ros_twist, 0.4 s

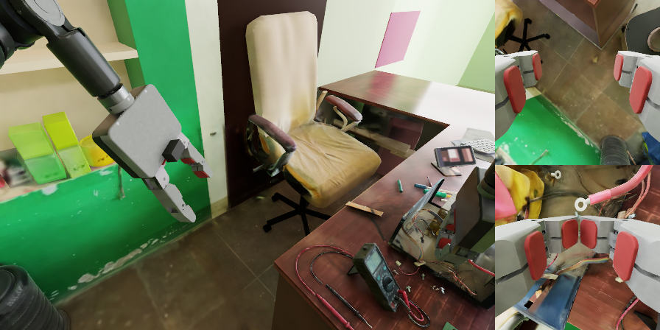R 451 -517 56, 16 -21 -96, -83 50 -25, 7. L 501 125 216, 18 -33 -93, -93 24 -27, 106. Base. Camera 73 2 607, 82 0 -58, 0 -100 0

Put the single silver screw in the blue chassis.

right_twist: {linear: {x: 0.017, y: -0.021, z: -0.037}, angular: {x: 0.00, y: 0.00, z: -0.01}}
right_gripper: {position: 0.007}
left_twist: {linear: {x: 0.000, y: 0.000, z: 0.000}, angular: {x: 0.00, y: 0.00, z: 0.00}}
left_gripper: {position: 0.106}
cmd_vel: {linear: {x: 0.000, y: 0.000}, angular: {z: 0.000}}
